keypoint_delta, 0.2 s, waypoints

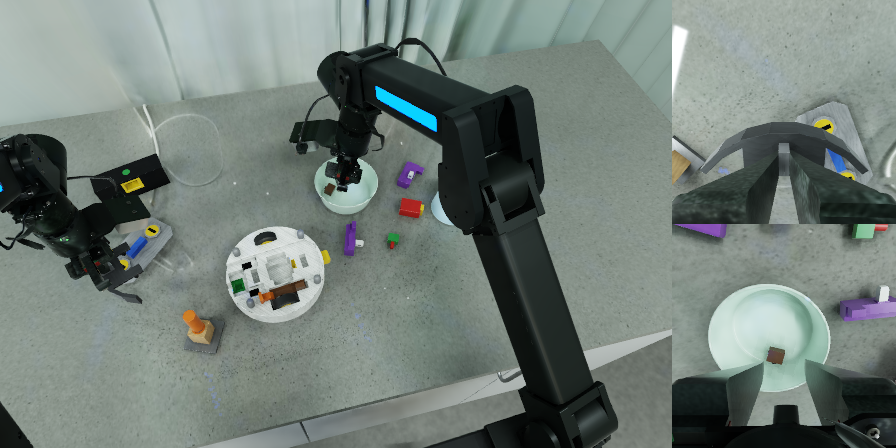R 21 629 488, -13 99 3, -20 1 -98, 36. L -354 605 288, 0 100 0, -61 0 79, 8. Camera 713, 1 85 52, 100 -1 0

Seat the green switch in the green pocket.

R517498482485501495531501486 L500500500505500494495500506
